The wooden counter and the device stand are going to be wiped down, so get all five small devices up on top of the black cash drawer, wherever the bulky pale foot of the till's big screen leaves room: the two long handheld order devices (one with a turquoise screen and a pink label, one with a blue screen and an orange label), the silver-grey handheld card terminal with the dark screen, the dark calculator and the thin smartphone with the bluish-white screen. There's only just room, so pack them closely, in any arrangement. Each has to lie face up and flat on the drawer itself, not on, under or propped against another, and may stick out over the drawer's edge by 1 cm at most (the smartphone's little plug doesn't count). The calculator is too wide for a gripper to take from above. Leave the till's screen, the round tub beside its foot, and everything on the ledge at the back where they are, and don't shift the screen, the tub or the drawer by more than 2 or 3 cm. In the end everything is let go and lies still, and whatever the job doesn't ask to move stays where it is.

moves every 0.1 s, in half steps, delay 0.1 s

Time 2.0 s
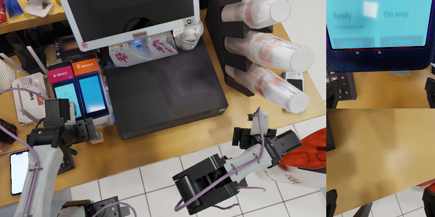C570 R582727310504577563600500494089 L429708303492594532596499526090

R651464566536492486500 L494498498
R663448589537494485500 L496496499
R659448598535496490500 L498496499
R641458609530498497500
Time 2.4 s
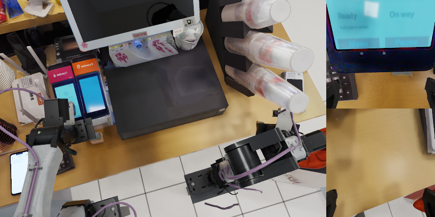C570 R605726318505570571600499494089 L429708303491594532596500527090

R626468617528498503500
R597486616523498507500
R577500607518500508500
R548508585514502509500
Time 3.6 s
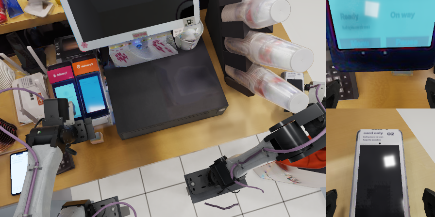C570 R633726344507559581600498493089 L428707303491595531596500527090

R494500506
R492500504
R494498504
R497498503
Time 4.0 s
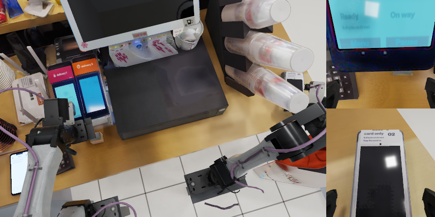C570 R633726345505558581600500494089 L428707303491595531596500527090

hold
hold
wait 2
R504516501 L494498506
R507528504 L488496511
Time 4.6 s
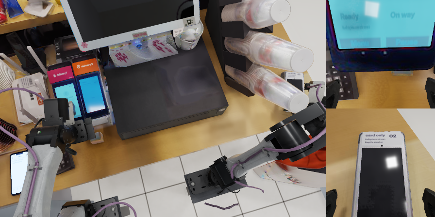C570 R632726345505558581600500494089 L428707303491595531596500527090

R508542509 L482496515
R507544511 L484498516
R508536513 L487500515499500497500
R509532511502502494500 L489500515
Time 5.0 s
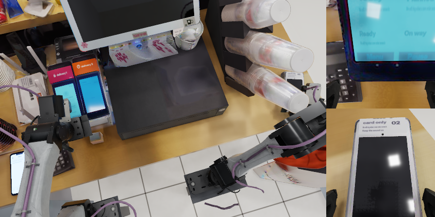C570 R632733346503559581600503495089 L425706305490594531596501528090

R510528509502504494500 L494500513
R508526507502504494500 L494500513
R506518502 L488498511
R503512497 L482498511
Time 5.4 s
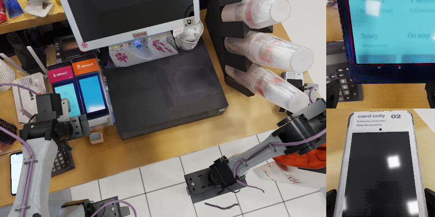C570 R633736348503558582600502495089 L425706305491595529596500528090

R502510494497502497460 L475498511
R500510494496502499460 L475498513
R498512493496502499460 L476496515506502502500
R498512493496502499460 L476496515506502502500
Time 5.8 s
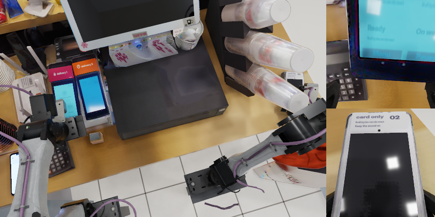C570 R633736348504557582600501494077 L421707304491595528596501529090

R497490489496502499460 L476494515506502500500
R497466484 L476496515508502501500
R490440455493498496490 L484496518508502501500
R484414425490496491490 L492496518508502501500
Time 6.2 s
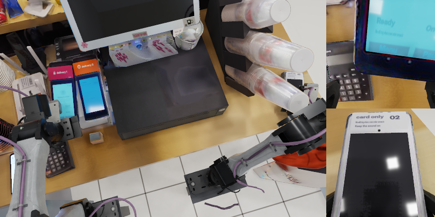C570 R633736348503558581600502494077 L418707303491596528596501529090

R476400406490492484490 L498496520508502501500
R480388401495488477490 L498496520508502501500
R461390393492482472490 L498496520508502501500
R440400382488476471490 L498496520509502499500
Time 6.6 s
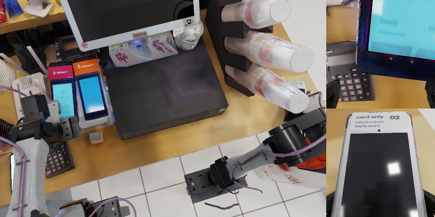C570 R629727332505565576600499494077 L417707303490596528596501528090

R411418372480472470490 L498496520506500500500
R395430369476468471490 L496496518506500500500
R373442379471460472490 L496494518506498500500
R359448389471456474490 L498494514506498500500
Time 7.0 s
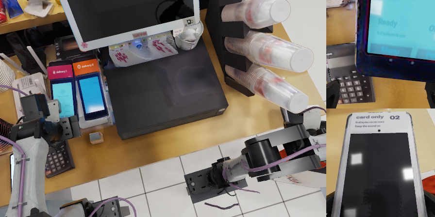C570 R619717311508574567599486504077 L417707304491595529596501527090

R342444411468450477490 L499494508
R332440427466446481490 L499496504
R326424458470440484490
R321416480472438489490
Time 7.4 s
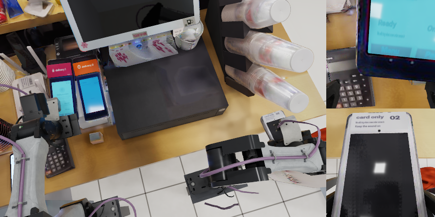C570 R599708297508584554593474527077 L417706306491595531596501527090

R331414504480440496490
R347406518489444501490
R364410531498450506490
R369416540503452509490
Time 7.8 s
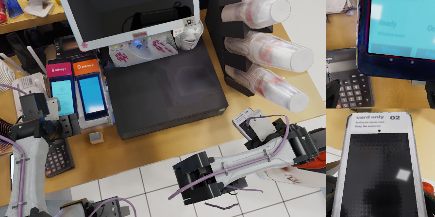C570 R577696298497589545576473559077 L417706306491595531596500528090

R372430545507454517490
R376438544508458521490
R380450547505460529490
R380454552506460533490
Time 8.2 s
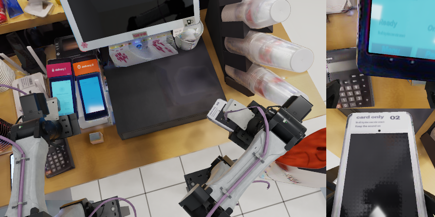C570 R557688306479589541553475581077 L417706306491595531596500528090

R375462562505458544490
R370468571503456549490
R365474586502452553490
R363476598502452558490
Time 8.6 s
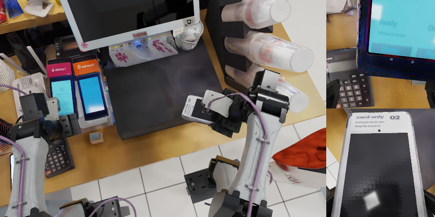C570 R539688314455586524530490595077 L417706306491595531596500528090

R369488605504456560490
R376494603506458561490
R393498589507466557490
R406498577510472554490
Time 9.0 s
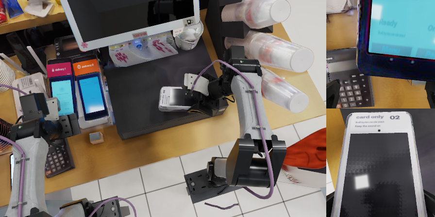C570 R521696328434575501507505600077 L417706306491595531596500528090

R427486556512480546490
R442476542514486540490
R458460526515492532490
R469452517514496528490
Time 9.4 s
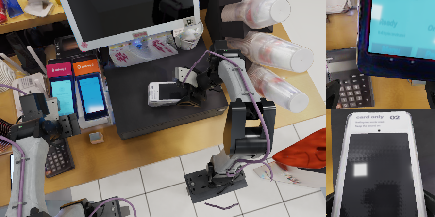C570 R513703336426567493496506600077 L417706306491595531596500528090

R474448508511496525490
R477448505507498523490
R478448503505498523490
R479450501505498523490
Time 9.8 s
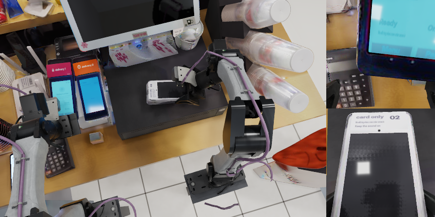C570 R512703338424565494495503600077 L417706306491595531596500528090

R481454500504498520490
R485466495501500517490
R487474494498500512490
R491482495499500508490
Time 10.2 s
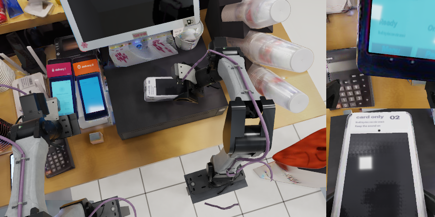C570 R510699339421560495494501600077 L417706306491595531596500528090

R497488497
R498492499
R500494500
R502496501
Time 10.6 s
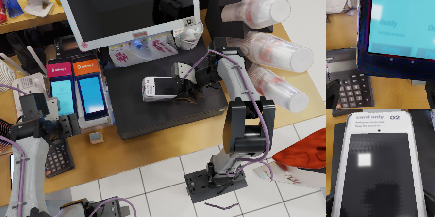C570 R509698338419558494494501600077 L417706306491595531596500528090

hold
hold
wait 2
R498518506 L500502479
R497534510 L502502461
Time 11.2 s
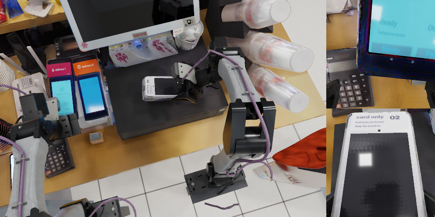C570 R509697338419558495494500600077 L417706306491594531596500528090

R493554515500502500490 L504488455504504501500
R491572514 L510484455504508499500
R492576510491502501490 L516462482510514501500
R492570510491502501490 L519446506518518502500
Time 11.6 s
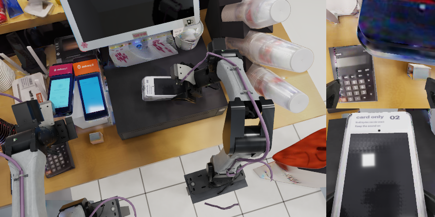C570 R509701340419558496493497600077 L416700302488592538596500530090

R496558507493502502490 L514438553527520502500
R495550503496502501490 L508430597534520505500
R496540499493502502490 L505440634537520508500
R497534497491502501490 L502452656541520511500
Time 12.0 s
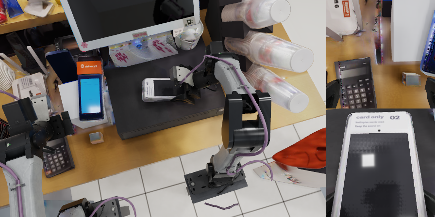C570 R508706341418558497494497600077 L416689308488585551597499525090

R497528497491502501514 L502470650537518510500
R497528495489502501513 L498476636535514509500
R498528493489502501512 L499490607529512507500
R504536493489502494500 L502506585523510506500
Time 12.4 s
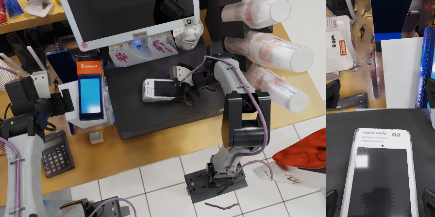C570 R507705341416554497494496600089 L414686327488577563598500520090

R507518492490502491500 L507520563515510505500
R507494492490502491500 L509534551510508503500
R508458494495500490500 L512538533504508501500
R508432496497500491500 L512534521500508500500
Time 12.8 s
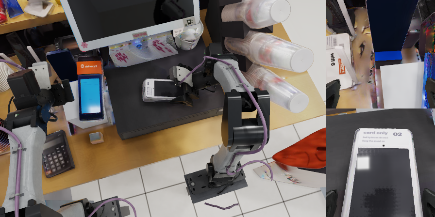C570 R507706341416554496495500600089 L413686336487571569598500519090

R508422496498506487500 L512524514500508500500
R509428486495510484500 L515522513500508500500
R509448478490520478500 L513524513500506500500
R511464480486526472500 L513524511498506499500
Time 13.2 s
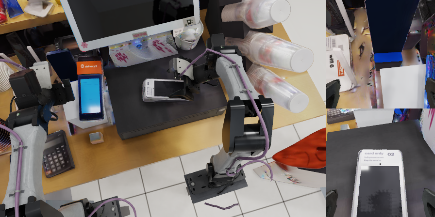C570 R506694341416554498497500600089 L413687337487570570598500518090

R511478478482542465500 L512522508498506499500
R509490478479556460500 L509516505
R512502477478570457491 L506506502
R513508485481580456491
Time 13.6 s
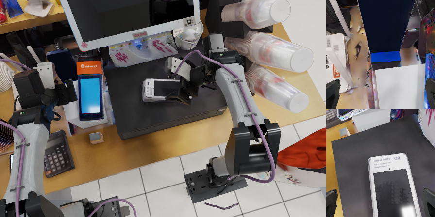C570 R505689335423564505513508599087 L414690338489571569599500516090

R519518494482588458489
R521522500485594462494
R527526502490600465492
R528524505496602467495
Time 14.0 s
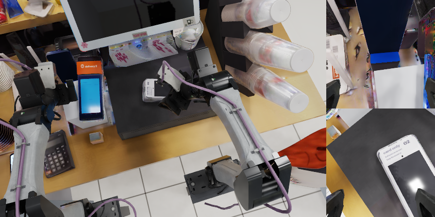C570 R503690328440578519545514588073 L415690338489571570599500516090

R534526507504606470500
R535528509509608473500
R540534513514604477500
R541536517516598482500
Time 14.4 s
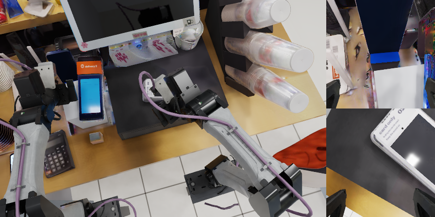C570 R502696320462587532576510564070 L415690338489571570599500516090

R539530528521580488500
R536522533524564491500
R527504538525546495500
R521492538524532497500
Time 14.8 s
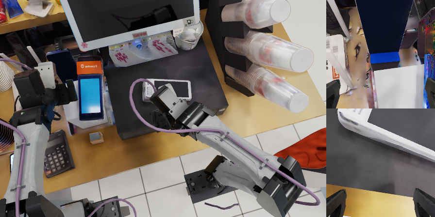C570 R505704318480590540593504538070 L415690338489571570599500516090

R515484538522522497500
R514484534520514496500
R513486532518512495500
R512486529518510495500
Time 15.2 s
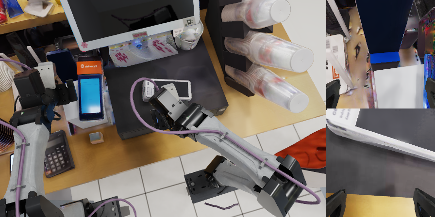C570 R505704319483588543595504531070 L415690338489571570599500516090

R513488525516508495500
R510492520513506494500
R508494513508504494500
R506496506505502497500
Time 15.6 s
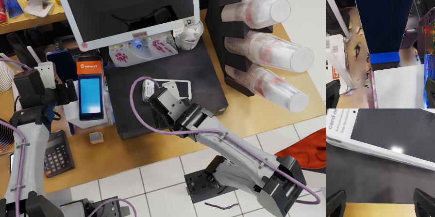C570 R506703322485586549596501528070 L415690338489571570599500516090

R503498503
hold
hold
hold
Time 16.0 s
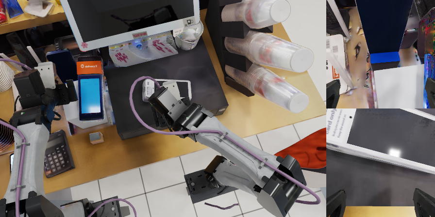C570 R507703323487585551596499527070 L415690338489571570599500516090

R501518504 L492500487498500499500
R503536509 L482502471496500499500
R500544521 L480500466
R491538533 L478494465498500499500
R479520546 L480488470
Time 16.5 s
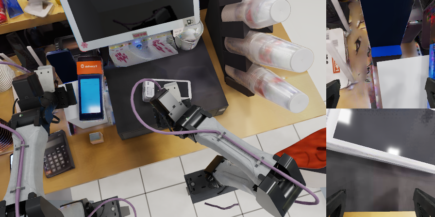C570 R508708324489585551597498526070 L414692335490573567599500515090

R473508552501496504500 L483488474500502500500
R471500556501494504500 L477494461496502499500
R468488561502494507500 L471496448494500498500
R464480566504494508500 L453510419490500497500
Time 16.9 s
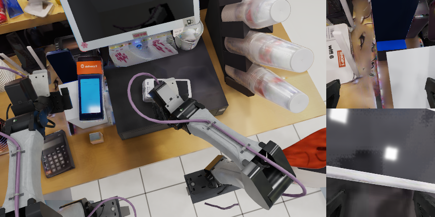C570 R507713330491587549597496525070 L410692330490574566599500516090

R463478570505494510500 L442522399489500496500
R461478569506494508500 L430546387483502494500
R462478572508494509500 L430564385480504496500
R463478574508494509500 L431578389478506495494
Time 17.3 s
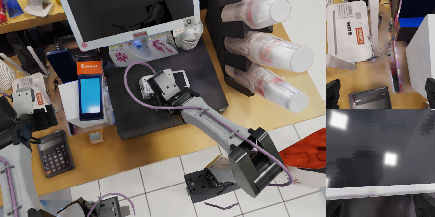C570 R505713338491587548597496525070 L398697315488579560598499521090

R465478575507496511500 L434582392480508496494
R465480575507496511500 L435584397482508496494
R464480572508496509500 L434590399483510494500
R466482567508496509500 L437592402485510495500
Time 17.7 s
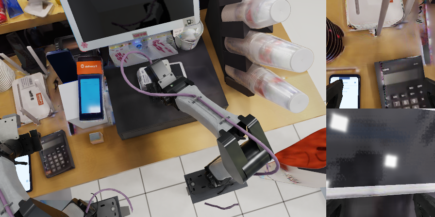C570 R502712347491587548597497525070 L385710296488586549597499525083

R469480562506496508500 L439590404488510498500
R474482555506496508500 L448580420491510501500
R475482551506496508500 L453572436495510503500
R479484537506496508500 L463554459499510504500
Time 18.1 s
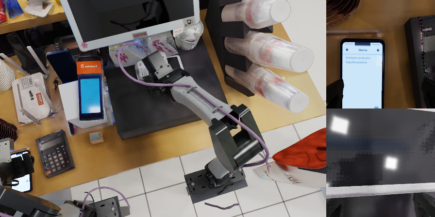C570 R499712354490587548597497526070 L376726279492591540597497526082

R483486528506496508500 L471542472501508504500
R484486522504496508500 L483522488503506503500
R484486522504496508500 L490510497505506504500
R489478503504496506500 L496502501506504502500
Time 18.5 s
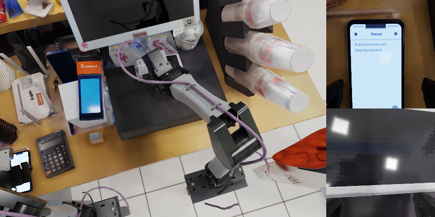C570 R499712355490587548597497526070 L372732275492592539597499523082

R495470484504496506500
R498462460504498506500
R505454441504500506500
R487454437505500504500
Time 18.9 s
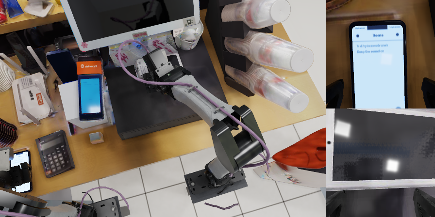C570 R499708354487585551596499527070 L372732275491591540598501521082

R469460446502504501500
R439456461504510499500
R416440475509516499500
R390424488518520502511
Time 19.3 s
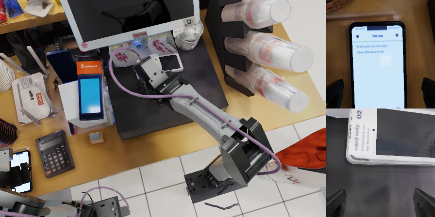C570 R490700346484582554596499529070 L372732275492591541598499521082

R385428492521524500511
R385442490521528500514
R385450492523530499508
R393468493523530499505
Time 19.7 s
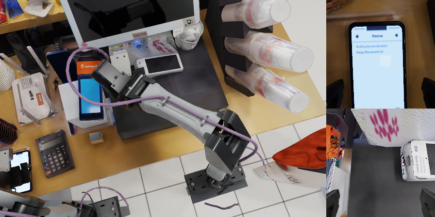C570 R466687344483575564597501525086 L372732275492591541598499521082

R401482493524530497500
R417500496524528497500
R427510499525526495500
R453518502520520496500
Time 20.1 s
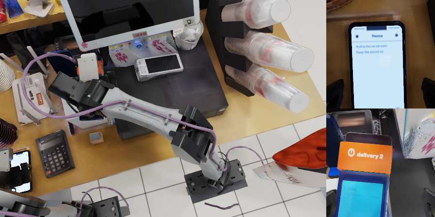C570 R445684343487566574599501516089 L372732275492591541598499521082

R470520507515518499500
R496512507509514499500
R502500507506510500500
R505498504505506497500
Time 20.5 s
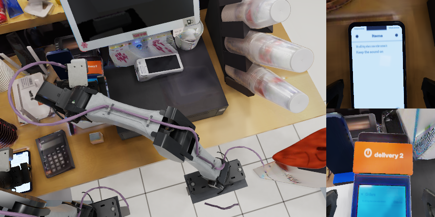C570 R439687343492562578599500510089 L372732275492591541598499521082

R506498502505506497500
R504498501505504497500
R504500501503504497500
hold
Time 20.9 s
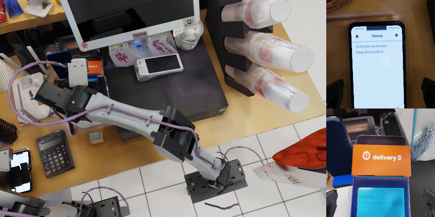C570 R439687344493560579600500509089 L372732275492591541598499521082

R501504498
R501506496
R501506496
R501504498
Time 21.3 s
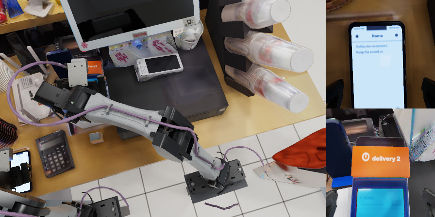C570 R439687344494560580600500508089 L372732275492591541598499521082

hold
hold
hold
R496510507500502500500
R491522514501504498500
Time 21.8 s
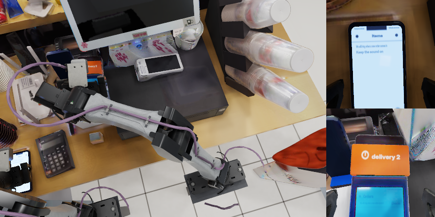C570 R439687343495560580600499508089 L372732275492591541598499521082

R493536517
R497546516
R501544515
R501544515
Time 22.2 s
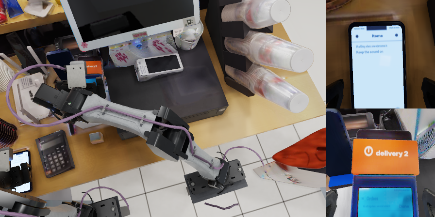C570 R438692344496560580600498507089 L372732275492591541598499521082

R501542515
R503540518
R502536513
R501536511
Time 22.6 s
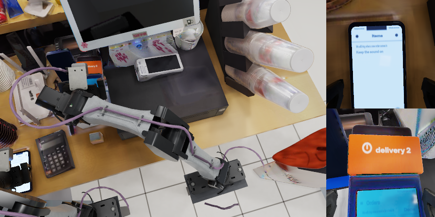C570 R438694345497557582600497505089 L372732275492591541598499521082

R499534508493498502460
R500534506491496501460
R497536503491496503460
R500542500485496499460
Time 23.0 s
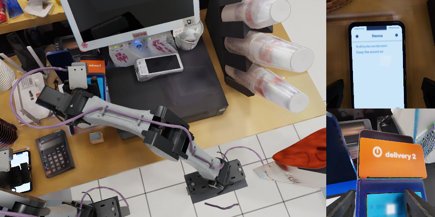C570 R438693347497554584600498504046 L372732275492591541598499521082

R503546499484496497460
R504556495480494496476
R504556493483494494495
R508546496486496491500
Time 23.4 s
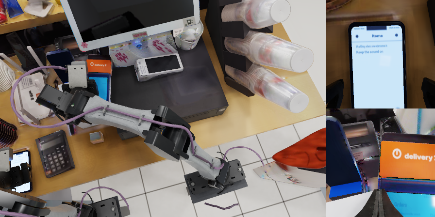C570 R437692347495554584600502505000 L372732275492591541598499521082

R508546494486496491500
R508544494486496491500
R508544494486496491500
R508546494486496491500
R503530499490496491500
R496514505496496492500
R493482502496496492500
